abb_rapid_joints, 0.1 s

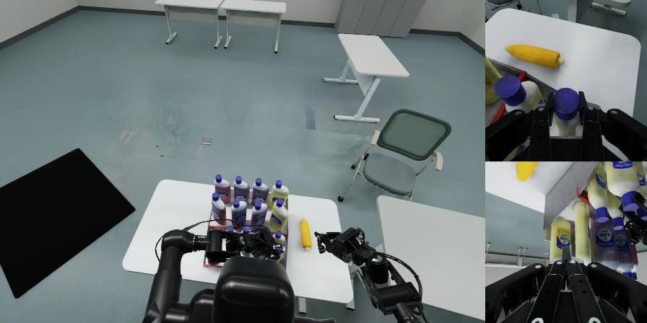R joints 109 -93 -28 110 -93 24 26, 364 -301 309, 63 47 -61, -60 80 0, 0. L joints -71 5 -10 -91 95 -32 13, 332 -157 189, 24 -72 -65, -95 -31 0, 31. Camera -42 8 1223, 65 4 -76, 9 -100 3
T_ROB_R: MoveAbsJ [109.0,-92.9,-28.4,109.8,-92.5,24.1,25.9], vmax, fine, tool0;
T_ROB_R: g_MoveTo 0.0;
T_ROB_L: MoveAbsJ [-70.9,4.7,-9.8,-90.7,94.8,-31.7,13.5], vmax, fine, tool0;
T_ROB_L: g_MoveTo 31.2;

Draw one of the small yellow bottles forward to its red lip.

T_ROB_L: MoveAbsJ [-70.0,5.4,-10.1,-94.7,93.7,-31.7,17.2], vmax, fine, tool0;
T_ROB_L: g_MoveTo 10.4;
